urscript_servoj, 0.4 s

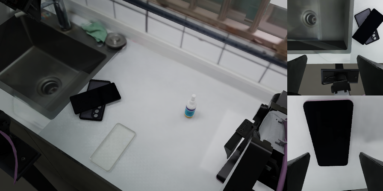R joints -1 104 71 -48 2 9, 325 -320 41, 15 -5 -99, -19 -98 2, 86. L joints 11 85 111 -88 6 10, 270 352 315, 49 0 -87, 0 -100 0, 87. Camera -59 -235 769, 48 31 -82, 55 -84 0
servoj([-0.0253, 1.8228, 1.2311, -0.8295, 0.0390, 0.1590]) # right
rq_move(2) # right
servoj([0.1953, 1.4798, 1.9445, -1.5371, 0.0987, 0.1699]) # left
rq_move(0) # left

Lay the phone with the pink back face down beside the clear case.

servoj([-0.0253, 1.8154, 1.2390, -0.8268, 0.0109, 0.1508]) # right
rq_move(0) # right
